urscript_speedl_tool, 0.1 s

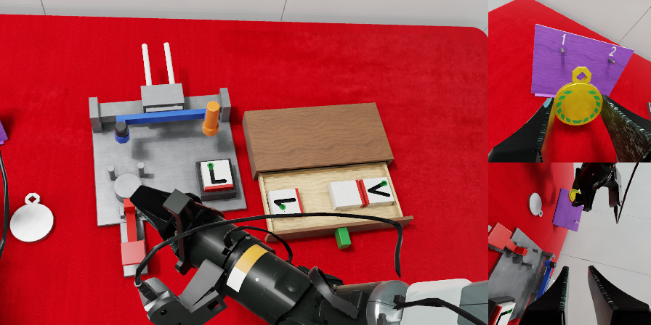R -38 527 229, -78 26 57, -29 -96 4, 24. L -334 608 307, -29 56 78, 85 -22 47, 55. Camera 690, 11 87 48, 99 -13 0

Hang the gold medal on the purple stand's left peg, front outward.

speedl(in_tool([0.000, 0.000, 0.000, 0.00, 0.00, 0.00]), a=5) # right
rq_move(190) # right
speedl(in_tool([0.018, -0.016, 0.046, 0.09, 0.17, 0.22]), a=5) # left
rq_move(150) # left
